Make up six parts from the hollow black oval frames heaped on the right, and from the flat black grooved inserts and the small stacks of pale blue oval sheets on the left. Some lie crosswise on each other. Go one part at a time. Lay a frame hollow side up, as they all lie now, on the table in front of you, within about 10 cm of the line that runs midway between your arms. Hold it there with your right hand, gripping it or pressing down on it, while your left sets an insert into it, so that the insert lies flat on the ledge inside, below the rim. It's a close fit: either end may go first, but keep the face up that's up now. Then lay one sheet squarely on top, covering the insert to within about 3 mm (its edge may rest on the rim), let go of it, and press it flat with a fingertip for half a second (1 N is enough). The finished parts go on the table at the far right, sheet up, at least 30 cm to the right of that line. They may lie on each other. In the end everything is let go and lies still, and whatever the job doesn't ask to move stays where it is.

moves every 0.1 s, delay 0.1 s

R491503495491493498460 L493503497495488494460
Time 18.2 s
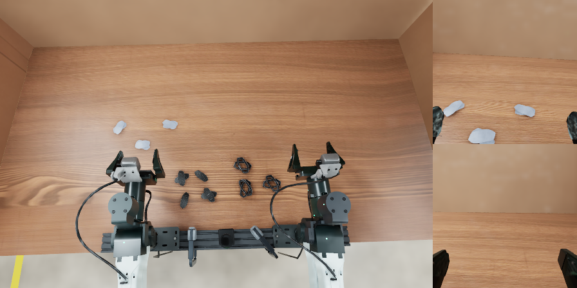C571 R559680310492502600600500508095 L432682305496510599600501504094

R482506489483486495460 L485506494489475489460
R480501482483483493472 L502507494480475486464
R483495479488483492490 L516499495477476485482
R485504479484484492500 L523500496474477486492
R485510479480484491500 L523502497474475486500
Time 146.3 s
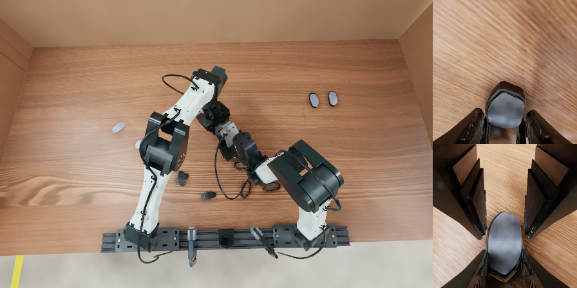C571 R494726334446553565578501563030 L490722337517596475580502560030

R501502499
R500502499 L500494500502500499500
R500502499 L499488501503500498500
R500502499 L501486503504500498500
R501502499 L502483505505500498500
R501502499 L506484508505501497500
R501502499 L511485510506502497500
R500502499 L513487509506502497500
R500502499 L511494503504502498500
R501502499 L506500500501502499500
R501502499 L503503501
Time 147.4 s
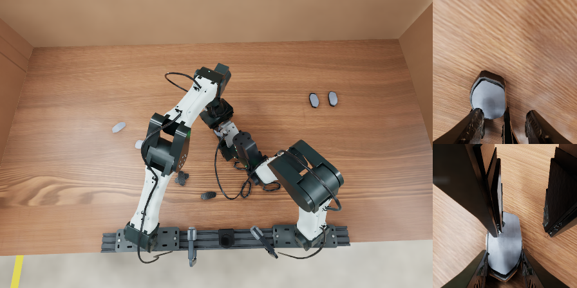C571 R494726334446553565578501563030 L494720339518596479581498558030

R500502499 L502506502500500500500
R500502499 L501509502
R501502499 L501508501
R501502499 L501506501499500500500
R500502499 L501504502
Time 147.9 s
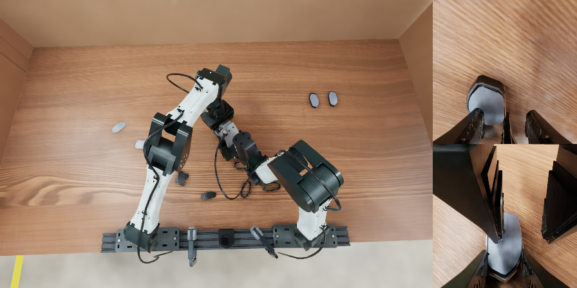C571 R494726334446553565578501563030 L494722339517596478581499558030

R500502499 L501504502
R501502499 L501504502
R501502499 L501504501
R501502499 L501504501
R500502499 L500504501
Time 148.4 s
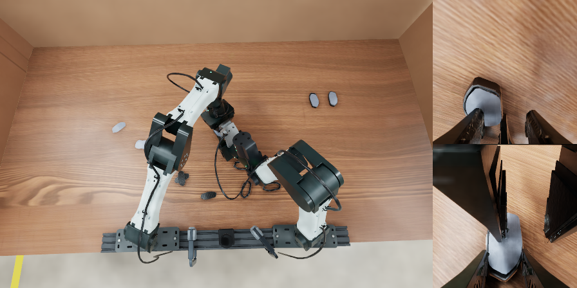C571 R494726334446553565578501563030 L494722339517596478581499558030

R500502499 L500503500
R501502499 L500503500
R501502499 L500503500
R501502499 L499503500
R500502499 L499503500
R500502499 L499503500
R500502499 L499503500
R501496499501500500500 L500489500503500499500
R501491499 L500474501506500498500
R501491499 L499471502506501497500
R501490500 L498467503507502496500
R501491500 L489455506509504495500
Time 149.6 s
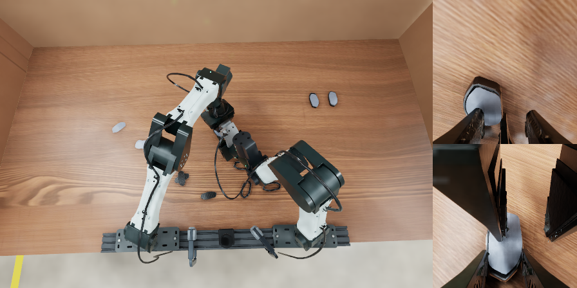C571 R494726333446554565578501563030 L494722339518596478581498558030

R501491500 L479444509512507495500
R501491500 L460448497510509495507
R501492500 L444458482506511497507
R499480502505500503500 L441473463502513499500
R497467504508500506500 L446483454501515499500
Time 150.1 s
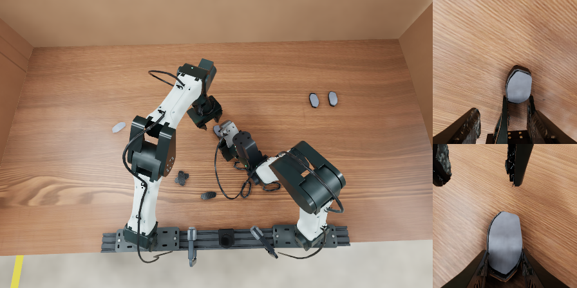C571 R494726333447555565578501563030 L482711336520596481585493553036

R504457506508500506500 L455488446500516499500
R511452507508501505500 L461489442500516499500
R534461507506505503500 L467493438498515500500
R555472509504509501500 L470497436497514500500
R569485510502512500500 L475503443497512500500
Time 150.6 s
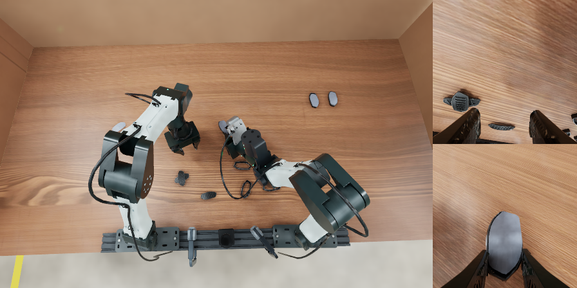C571 R502715333449551569581501559030 L465712312515594469592499539036

R570489510503512501500 L479506451497510500500
R569491510503511501500 L485506467499508499500
R569493509503510500500 L489504478501506499500
R568491510504510500500 L493499489504504498500
R568490511505510500500 L495494495504502499500
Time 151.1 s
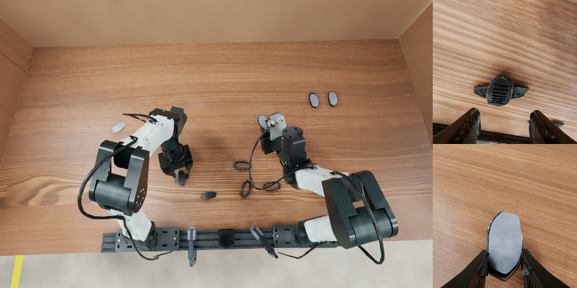C571 R536715337468554578593501538030 L459718296510591460595503530036

R569489512505510500500 L496491498504501499500
R570488512505510500500 L496491499504501499500
R570487514506510499500 L497497500505501498500
R571484519507510499500 L497504500505501498500
R572487522507510498500 L497503499503501499500
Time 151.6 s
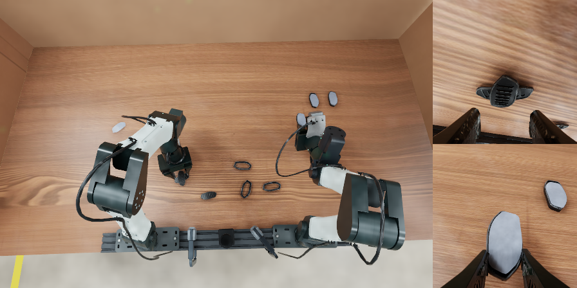C571 R569716340487554583599501515030 L458719295511592461596501529036

R571492520506509498500 L497499497
R563500516504506498500 L497498498
R557504515504503498500 L498498498
R540508513504500498500 L498498498
R527510512505498498500 L498498498
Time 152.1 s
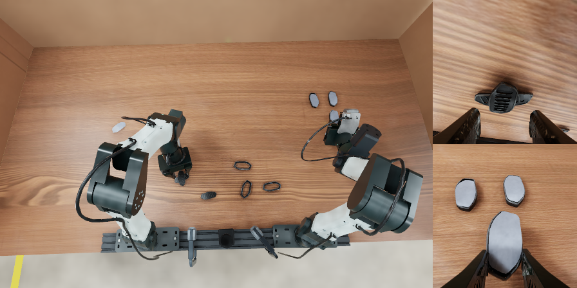C571 R597720343502555584600501497030 L458720296511592462596501529036

R513506512505496499500 L498498498
R507503512504496499500 L499497499
R505498512504497499500 L499497500
R505496513504497498500 L500497501
R505498511503498499500
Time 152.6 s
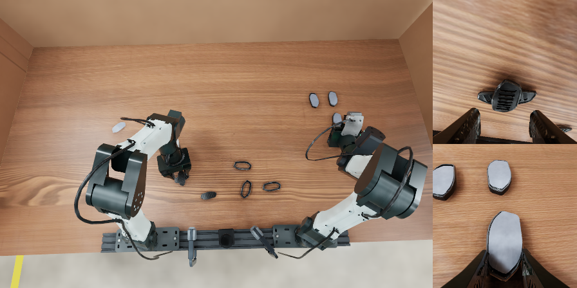C571 R600725344500556583600503498030 L457719295511592463596500528036

R505500510503498499500
R504499509503498499500
R504500507
R504499507
R504499507
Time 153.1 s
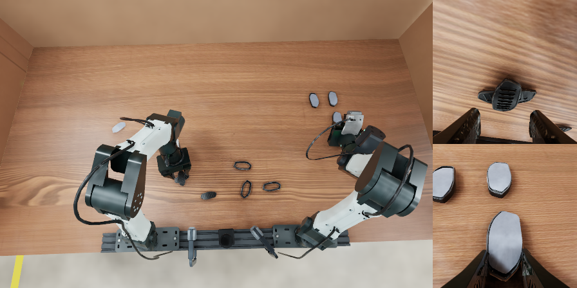C571 R601725345500555584600502499030 L457719295511592463596500528036

R504499507
R504499507
R503499505
R502499503
R502499502
R502499501
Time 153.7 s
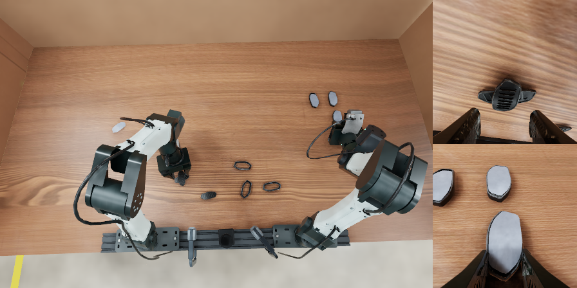C571 R601726346499554584600502500030 L457719295511592463596500528036

hold
hold
hold
R501494501501501499520
R502490501502501498520
R502480502504501497511
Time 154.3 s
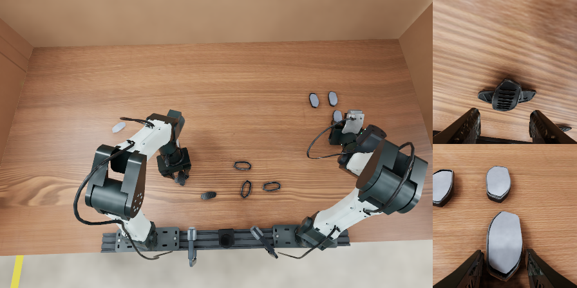C571 R601726346498553585600502501044 L457719295511592463596500528036

R503471503506501496500
R505456500509502493500
R506446497511504492500
R495447485508506492500
R484455475505508494500
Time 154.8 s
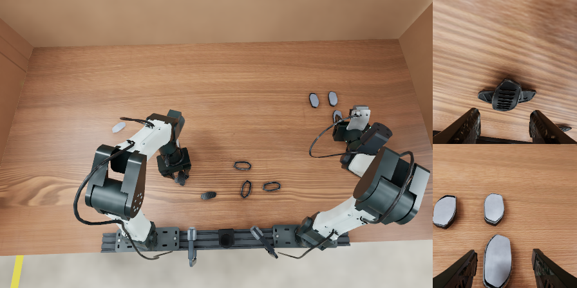C571 R603714347503546589600496499049 L457719295511592463596500528036

R464474463496509499500
R447490458489509504500
R439502454484509507500
R443505454484512507500
R445507454483513507496
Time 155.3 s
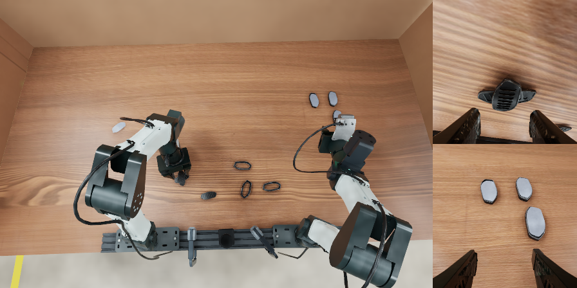C571 R583708331505559581600498495049 L457719295511592463596500528036

R445510454482514507500
R445507455483515507500
R444502457484515507500
R443492463488515507500
R440485468491515508500
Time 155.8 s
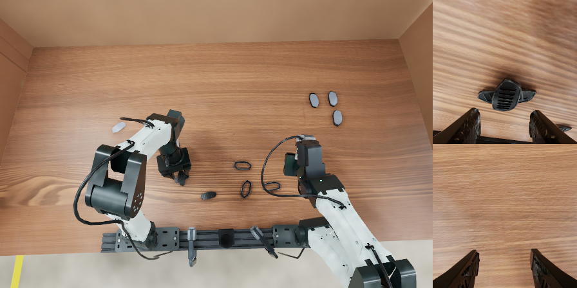C571 R554716307501586552600502495046 L457719295511592463596500528036

R438488465490515508500
R437494461487514508500
R439498460487512506500
R440500458486510504500
R448505462487508504500
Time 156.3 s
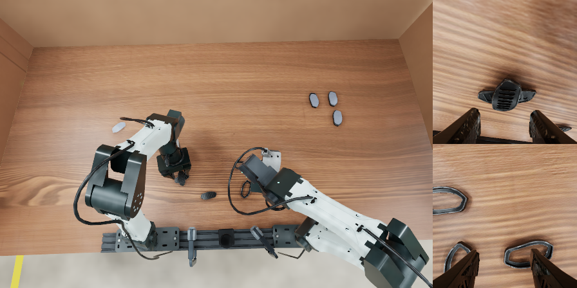C571 R527715289501596529600501492046 L457719295511592463596500528036

R456509467489507504500
R472513477493506503500
R481515484495505502500
R489509492498504502500
R494503494499503502500
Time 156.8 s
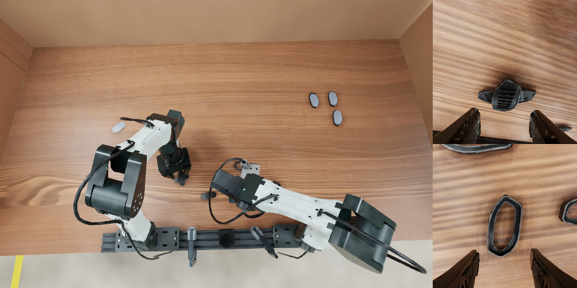C571 R514721279502599515599500487046 L457719295511592463596500528036

R497498496
R497497497
R497497498
R497497498
R498497499
